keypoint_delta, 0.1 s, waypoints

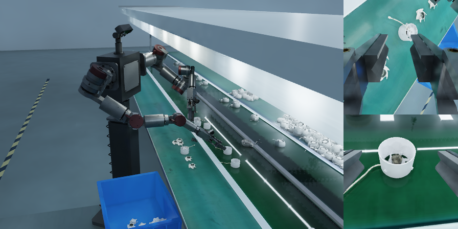R 316 824 1694, 83 56 7, 12 -5 -99, 75. L 125 699 1844, -5 76 -65, -39 -61 -69, 25. Camera 871, 0 34 94, 100 0 0

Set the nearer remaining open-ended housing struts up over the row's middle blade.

R503500501510480511510488501 L500500500499498497502503504
